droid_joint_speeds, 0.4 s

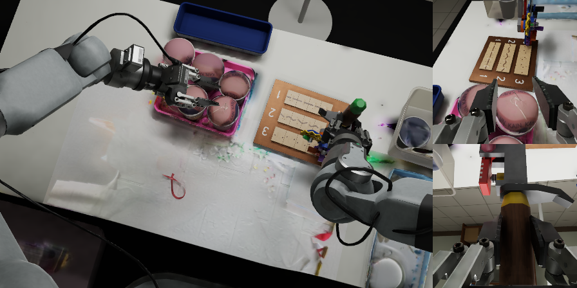R joints 19 51 -92 113 -63 -20 -66, 498 -142 264, 69 -5 -72, 9 100 2, 28. L joints 7 -42 66 -63 -53 -21 47, 494 138 202, 15 -83 -54, -98 -18 -1, 35. Camera 142 42 1317, 22 6 -97, 26 -97 0

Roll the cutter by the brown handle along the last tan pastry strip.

[-0.05, -0.37, 0.22, 0.19, 0.41, -0.10, 0.40, 1.00, 0.00, 0.00, 0.00, 0.00, 0.00, 0.00, 0.00, 0.64]
